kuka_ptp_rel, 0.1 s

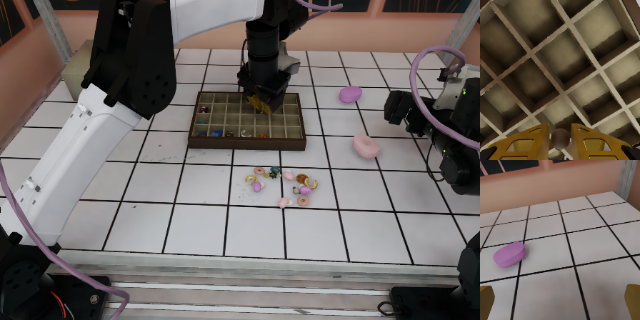R joints -5 90 12 65 2 7, 362 -337 101, 97 -11 -22, -13 -98 -11, 93. L joints -41 147 142 -77 0 -5, 400 -29 60, 10 -8 -99, -58 -82 0, 11. Camera -151 4 468, 69 3 -72, 3 -100 -1

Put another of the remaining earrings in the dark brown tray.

L: PTP_REL {A1 -0.19, A2 -0.52, A3 -1.45, A4 1.09, A5 -0.03, A6 -0.18}
L: GRIP(8.8)
